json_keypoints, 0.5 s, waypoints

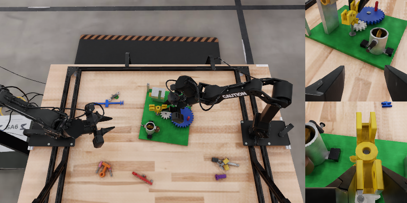R 104 -26 87, -1 76 -65, 100 0 -1, 21. L 6 209 146, 31 -83 -46, -94 -34 0, 37. Camera -306 25 1042, 42 0 -91, 0 -100 -1
{"right": {"points": [104.9, -117.3, 165.5, 83.6, -26.4, 87.4, 124.6, -26.3, 87.1]}, "left": {"points": [-30.2, 308.7, 201.1, -20.2, 198.8, 146.1, 33.1, 218.3, 146.2]}}

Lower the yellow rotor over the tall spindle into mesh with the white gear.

{"right": {"points": [105.1, -116.8, 156.1, 91.9, -25.7, 78.2, 116.3, -25.5, 78.2]}, "left": {"points": [-30.1, 308.7, 201.1, -20.3, 198.8, 145.9, 33.4, 218.3, 146.1]}}
